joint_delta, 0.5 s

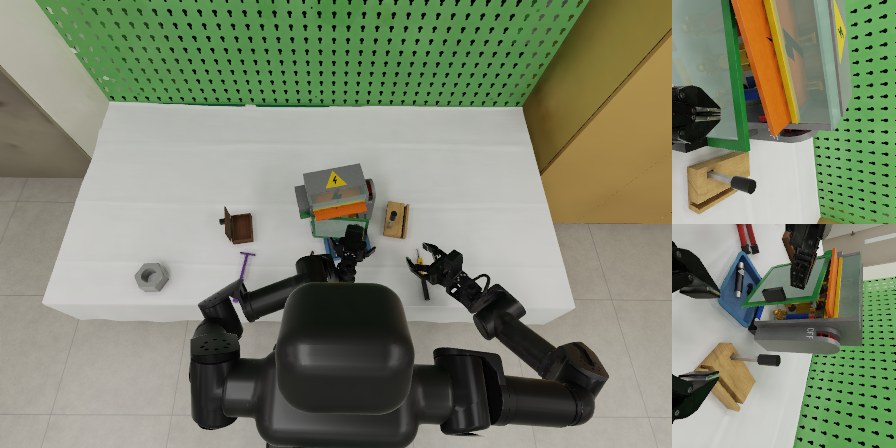R joints 5 -71 40 -106 -51 -15 7, 423 -243 140, 70 62 -34, 67 -75 0, 67. L joints -30 22 -67 -107 59 22 65, 484 -49 167, 89 -16 -43, -18 -98 -1, 0. Camera -21 12 1269, 43 0 -90, 3 -100 1

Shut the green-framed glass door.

R500500500500500500500501 L485417526604486477543500
